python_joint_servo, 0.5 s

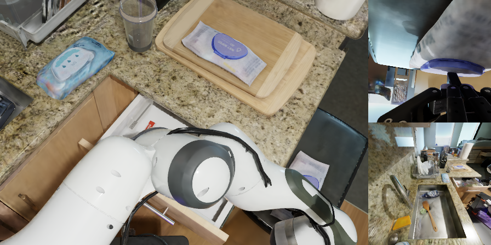R joints -36 77 -46 -97 139 103 -142, 302 -655 -151, 81 -31 -50, 31 95 -10, 0. Camera 4 -198 846, 47 -9 -88, -4 -100 8
arm.servo_j([-0.629, 1.343, -0.804, -1.691, 2.423, 1.796, -2.471])
arm.gripper.move(0.000)

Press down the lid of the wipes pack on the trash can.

arm.servo_j([-0.656, 1.378, -0.804, -1.636, 2.417, 1.799, -2.443])
